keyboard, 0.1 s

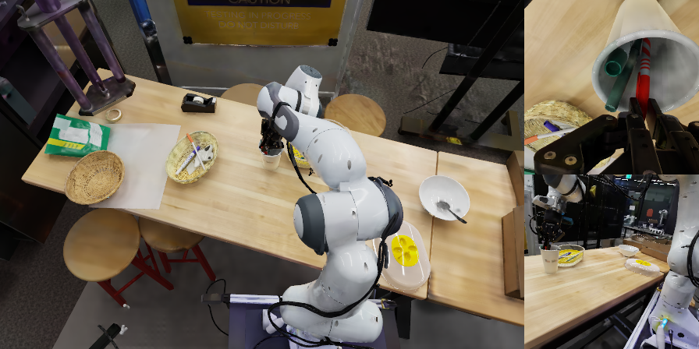R 9 1059 676, -39 91 -16, 39 0 -92, 12. Camera 1202, 0 88 47, 100 0 0

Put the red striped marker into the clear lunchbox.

> a2 r7 s1 x12
